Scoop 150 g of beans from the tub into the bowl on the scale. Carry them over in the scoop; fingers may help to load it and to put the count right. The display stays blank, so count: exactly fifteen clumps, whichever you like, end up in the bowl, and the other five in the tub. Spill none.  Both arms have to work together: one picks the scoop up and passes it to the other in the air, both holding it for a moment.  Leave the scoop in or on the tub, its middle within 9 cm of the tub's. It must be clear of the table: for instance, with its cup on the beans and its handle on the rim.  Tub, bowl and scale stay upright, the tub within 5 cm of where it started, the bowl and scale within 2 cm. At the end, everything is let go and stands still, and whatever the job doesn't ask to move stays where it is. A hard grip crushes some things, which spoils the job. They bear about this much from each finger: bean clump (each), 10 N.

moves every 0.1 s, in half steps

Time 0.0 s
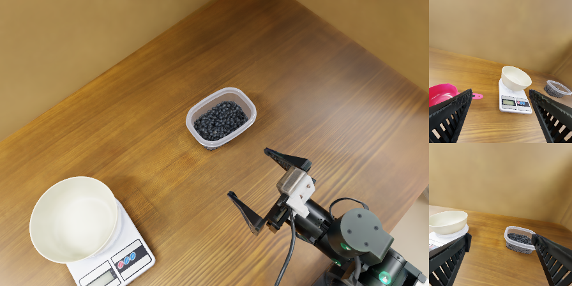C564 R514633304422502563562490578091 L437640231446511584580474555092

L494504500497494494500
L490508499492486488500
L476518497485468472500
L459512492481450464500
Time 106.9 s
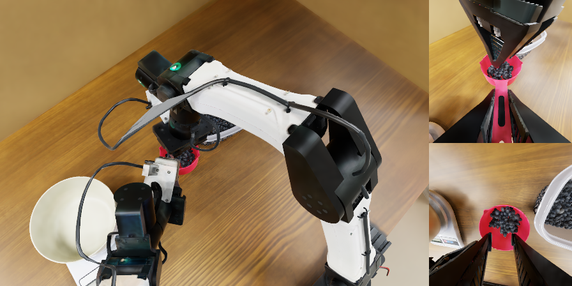C564 R479661327480598492578521559028 L478665314514556582598504480019

R502434510510504512500
R511432518513506512500
R518434530515508511500
R542452552516512504500
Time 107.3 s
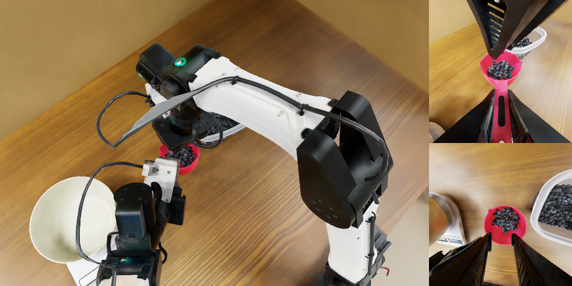C564 R479656328476597495578522558028 L478665314514556582598504480019

R564466578518518498500
R586476592521520492500
R598482598522520488500
R599490593522516485500
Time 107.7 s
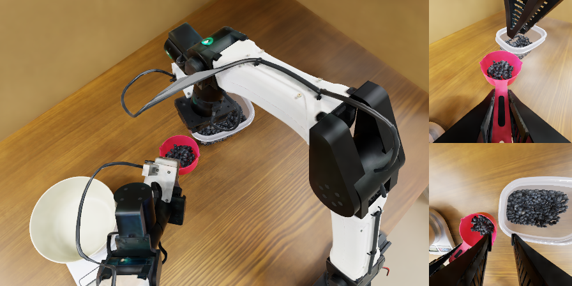C564 R491656341480598502586517549028 L478665314514556582598504480019

R597498586519514482500
R579500567515510484500
R560504550512506487500
R537502534509502490500
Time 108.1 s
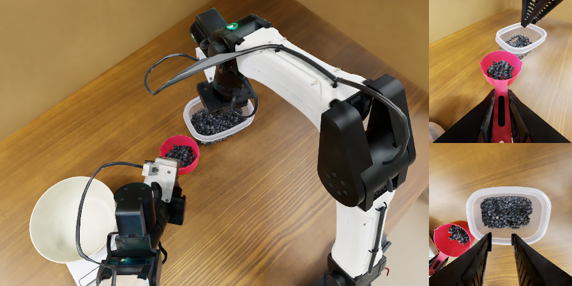C564 R501656350485598509590510543028 L478665314514556582598504480019

R524502522507498493500
R518502513504498493500
R518502513504498493500
R518502513504500493500
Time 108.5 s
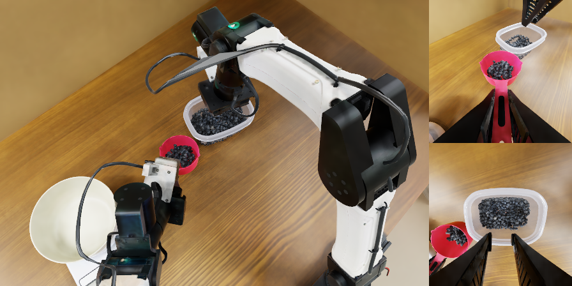C564 R501656351486599509590509544028 L478665314514556582598504480019

R518502513504500493500
R513502512503500494500
R509500508
R503498506
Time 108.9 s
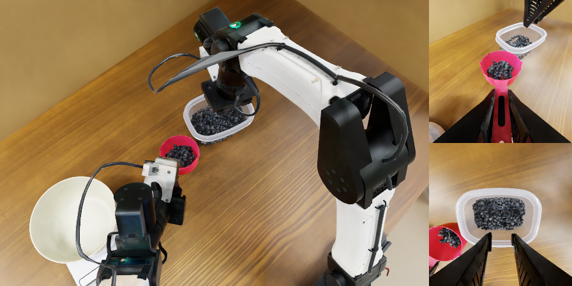C564 R503658352489599510590506544028 L478665314514556582598504480019

R500494503
R497494503
R497494503
R497494503
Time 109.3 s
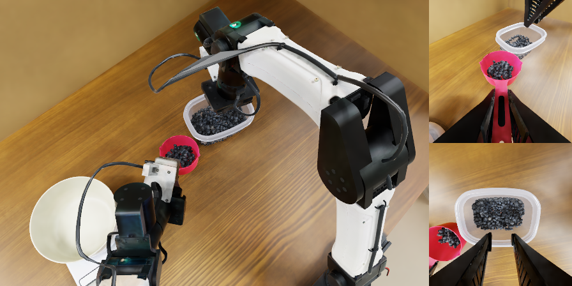C564 R503657352489599510590505544028 L478665314514556582598504480019

R497496503
R497496500
R499498501
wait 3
R498514526508500497500
R498530550515500492500
